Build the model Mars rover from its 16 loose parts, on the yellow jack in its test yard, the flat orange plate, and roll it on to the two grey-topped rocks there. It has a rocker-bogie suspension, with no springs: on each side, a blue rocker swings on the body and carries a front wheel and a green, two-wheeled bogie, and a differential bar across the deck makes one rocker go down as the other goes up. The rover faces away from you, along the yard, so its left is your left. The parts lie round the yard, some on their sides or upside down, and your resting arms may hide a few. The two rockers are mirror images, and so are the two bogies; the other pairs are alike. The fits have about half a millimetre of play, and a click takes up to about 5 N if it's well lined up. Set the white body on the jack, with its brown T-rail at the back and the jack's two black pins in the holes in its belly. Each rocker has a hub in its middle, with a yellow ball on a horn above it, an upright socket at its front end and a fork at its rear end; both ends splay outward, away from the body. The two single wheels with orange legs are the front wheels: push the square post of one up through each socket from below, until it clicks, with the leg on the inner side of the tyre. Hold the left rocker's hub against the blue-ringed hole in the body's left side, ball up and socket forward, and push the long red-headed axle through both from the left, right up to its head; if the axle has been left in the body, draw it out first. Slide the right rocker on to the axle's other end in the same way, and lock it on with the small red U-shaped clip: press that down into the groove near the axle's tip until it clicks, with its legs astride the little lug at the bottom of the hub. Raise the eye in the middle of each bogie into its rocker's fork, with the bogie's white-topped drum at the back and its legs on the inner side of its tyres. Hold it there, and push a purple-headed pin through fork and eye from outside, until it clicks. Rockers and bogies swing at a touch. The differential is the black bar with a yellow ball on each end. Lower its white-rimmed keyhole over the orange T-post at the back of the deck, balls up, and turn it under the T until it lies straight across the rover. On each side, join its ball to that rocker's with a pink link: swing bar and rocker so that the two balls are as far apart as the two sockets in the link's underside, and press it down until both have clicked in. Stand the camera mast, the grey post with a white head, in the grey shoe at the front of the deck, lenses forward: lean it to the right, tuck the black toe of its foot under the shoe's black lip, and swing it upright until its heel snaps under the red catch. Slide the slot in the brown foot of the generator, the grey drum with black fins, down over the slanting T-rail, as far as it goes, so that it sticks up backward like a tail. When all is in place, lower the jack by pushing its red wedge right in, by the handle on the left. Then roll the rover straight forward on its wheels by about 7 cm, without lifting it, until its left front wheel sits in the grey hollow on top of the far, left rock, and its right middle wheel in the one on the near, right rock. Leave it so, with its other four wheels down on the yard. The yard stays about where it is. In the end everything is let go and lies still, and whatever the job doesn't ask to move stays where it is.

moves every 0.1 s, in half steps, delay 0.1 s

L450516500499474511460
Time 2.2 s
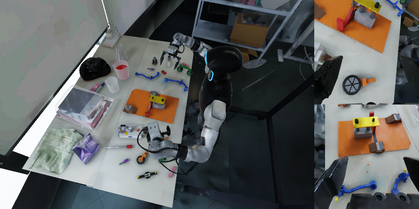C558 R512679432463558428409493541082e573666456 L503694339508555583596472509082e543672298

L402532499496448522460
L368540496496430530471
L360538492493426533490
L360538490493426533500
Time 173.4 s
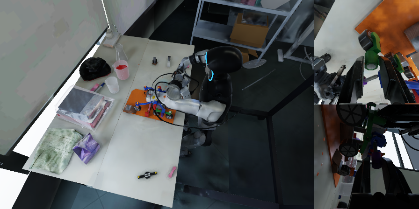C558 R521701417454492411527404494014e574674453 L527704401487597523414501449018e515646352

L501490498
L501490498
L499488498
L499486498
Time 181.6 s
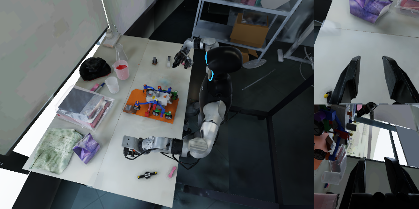C558 R523673430454493412526404494025e578656456 L461694308427568506507498600029e539652298

L591584403502462462500
L595582404502464462500
L597582404500464463500
L559544437500476479500
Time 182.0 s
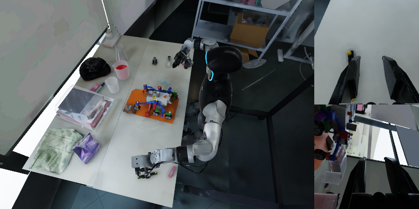C558 R523673430453493412526404494025e578658456 L478711291447585492483499599029e543652295

L516504475501488496500
L498492494
L502500493
L504502493
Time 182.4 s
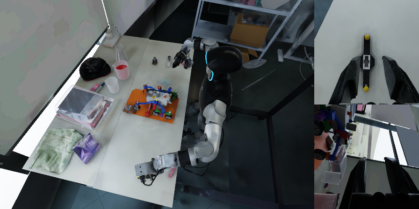C558 R523673430454493412527404494025e578658456 L482714286452587489476500597029e545654295

L504500493
L504500493
L503500495
hold
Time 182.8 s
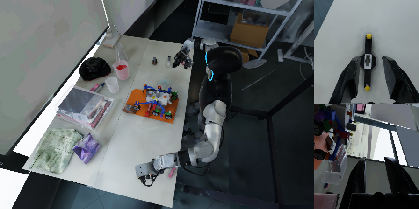C558 R523673430454493412527404494025e579658456 L483715285453588488476500597029e545654295

hold
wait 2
L488510495498504501500
L477522492496508501500
L475534484496506499500
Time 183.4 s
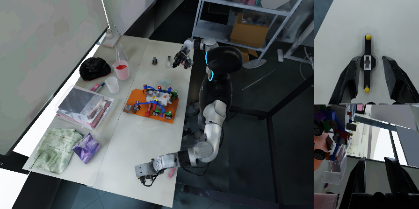C558 R523673430453493412526404494025e579658456 L481715286452587489476499597029e544655295

L482542482495502497500
L489534484
L492524488
L494512493
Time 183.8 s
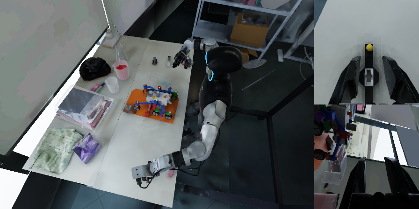C558 R523673430453493412526404494025e579658456 L478721284452587489478500597029e539661297

L498506499
L499502498498502499471
L499502502499502498471
L500502500498502499485
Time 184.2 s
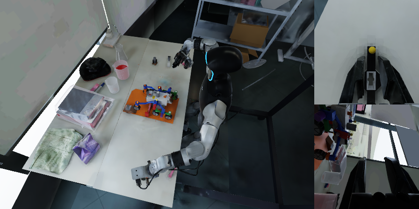C558 R523673430453493412526404494025e579658456 L477722283452587488477501597013e538662298

L501504502499502498490
L501504502499502498490
L501502502499500498490
L502490501
